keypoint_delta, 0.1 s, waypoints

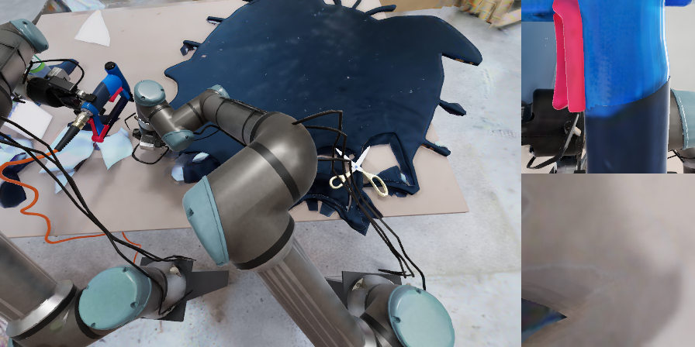R -445 727 435, -42 91 2, -91 -42 3, 0. L -512 509 448, 96 17 -21, 19 -98 5, 48. Camera 741, -5 92 39, 100 5 0

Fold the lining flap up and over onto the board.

R501503504497498501505502500 L500501499493538500509458504
